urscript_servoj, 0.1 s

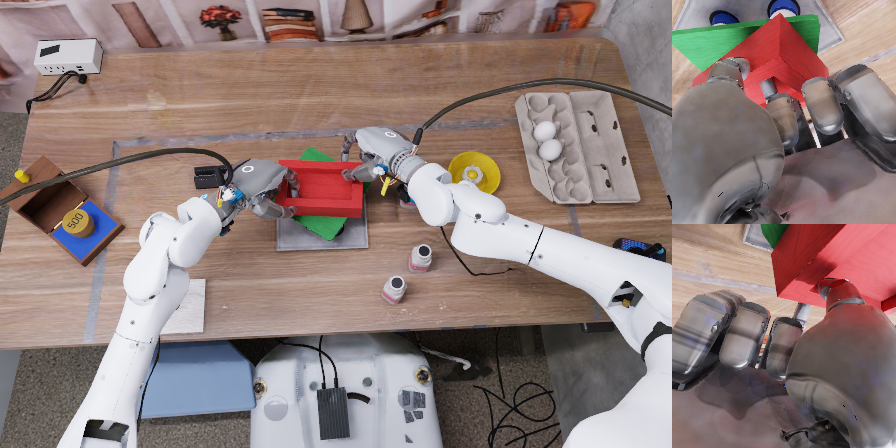R joints -1 -54 -80 -111 12 -32 -4, 596 -21 123, 4 45 -89, -100 9 0, 16, tips -47 -150 229, -45 -173 229, -19 -137 131, 1 -142 128, 18 -151 119. L joints 51 34 14 -114 36 -2 -40, 520 82 122, -4 -28 -96, 100 -9 -1, 16, tips -75 152 219, -77 178 221, -42 139 132, -21 145 131, -2 149 119. Camera 102 24 1036, 37 -2 -93, -6 -100 0
servoj([-0.0145, -0.9391, -1.3936, -1.9457, 0.2018, -0.5639, -0.0750]) # right
rq_move(212) # right
set_thumb([-0.047, -0.150, 0.229]) # right
set_index([-0.045, -0.173, 0.229]) # right
set_middle([-0.019, -0.137, 0.131]) # right
set_ring([0.001, -0.142, 0.128]) # right
set_little([0.018, -0.151, 0.119]) # right
servoj([0.8908, 0.5885, 0.2479, -1.9857, 0.6260, -0.0379, -0.7063]) # left
rq_move(213) # left
set_thumb([-0.075, 0.152, 0.219]) # left
set_index([-0.077, 0.178, 0.221]) # left
set_middle([-0.042, 0.139, 0.132]) # left
set_ring([-0.021, 0.145, 0.131]) # left
set_little([-0.002, 0.149, 0.119]) # left

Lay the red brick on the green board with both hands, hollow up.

servoj([-0.0106, -0.9379, -1.3923, -1.9500, 0.2079, -0.5713, -0.0682]) # right
rq_move(182) # right
set_thumb([-0.049, -0.147, 0.230]) # right
set_index([-0.046, -0.176, 0.230]) # right
servoj([0.8968, 0.5882, 0.2439, -1.9851, 0.6178, -0.0426, -0.6970]) # left
rq_move(182) # left
set_thumb([-0.078, 0.147, 0.221]) # left
set_index([-0.077, 0.180, 0.221]) # left
